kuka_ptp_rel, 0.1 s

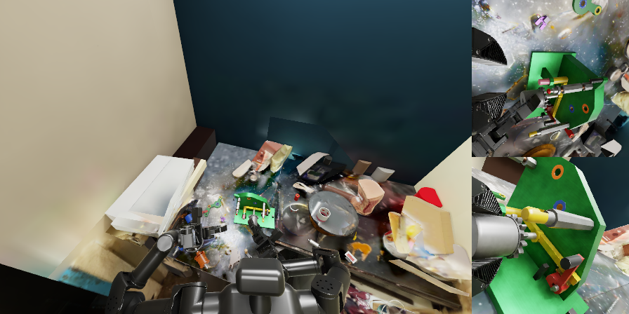R joints -48 -40 101 -121 -80 -58 -59, 462 -38 59, 91 23 -34, -12 -65 -75, 54. L joints -5 67 7 -135 145 46 51, 372 149 184, 47 -58 -67, -22 -81 55, 35. Camera -75 76 1192, 70 -1 -71, -2 -100 0

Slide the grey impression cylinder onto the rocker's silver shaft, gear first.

R: PTP_REL {A1 -0.11, A2 0.09, A3 -0.13, A4 0.30, A5 -0.52, A6 0.08, A7 0.43}
R: GRIP(13.8)
L: GRIP(36.4)
